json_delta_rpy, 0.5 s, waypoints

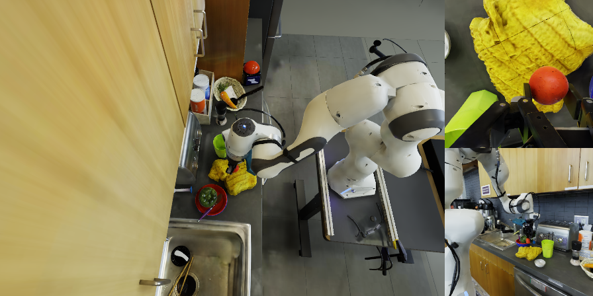R 517 15 242, 7 -1 -100, 35 94 1, 40. Camera 532 422 1226, 3 -45 -89, -100 -6 -1

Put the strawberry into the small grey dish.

{"arm": {"position": {"x": -69.9, "y": -123.8, "z": -26.5}, "rotation": {"roll": -0.3, "pitch": -1.7, "yaw": 8.6}, "grip": 0.00}}
